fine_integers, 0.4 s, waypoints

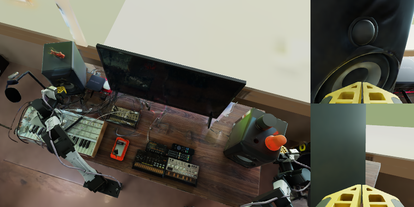R 466 -577 152, 94 33 -11, 33 -94 0, 0. L 443 719 153, 99 -8 -6, -8 -100 4, 0. Camera 45 42 1258, 39 9 -92, 28 -96 2
46578,-57661,15210,-21530,-3703,-19298,0,44337,71929,15323,22329,-521,20930,0

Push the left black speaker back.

54191,-60274,14540,-21628,-2454,-20212,0,44221,71986,14631,22487,-604,20924,0
